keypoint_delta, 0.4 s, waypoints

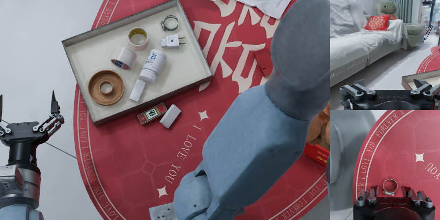R 73 1076 67, 5 100 0, -22 1 98, 52. L -281 974 308, -8 29 95, 100 1 8, 104. Camera 1101, 0 96 27, 100 0 0

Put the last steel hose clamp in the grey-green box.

R500506501493501541510500460
